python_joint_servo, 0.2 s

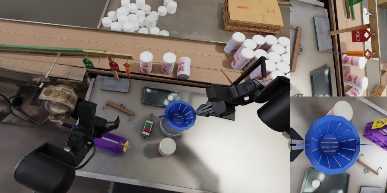R joints -66 -62 70 -115 -23 30 68, 399 -150 186, -12 50 -86, 97 25 1, 3. L joints 22 13 10 -161 22 79 4, 355 226 173, 80 -12 -58, -16 -99 -2, 107. Camera 156 37 785, 42 6 -90, 14 -99 0
right.servo_j([-1.145, -1.075, 1.226, -2.005, -0.403, 0.527, 1.179])
right.gripper.move(0.003)
left.servo_j([0.388, 0.221, 0.173, -2.811, 0.392, 1.387, 0.072])
left.gripper.move(0.107)

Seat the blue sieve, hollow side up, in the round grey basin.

right.servo_j([-1.035, -1.040, 1.266, -1.938, -0.366, 0.491, 1.067])
right.gripper.move(0.000)
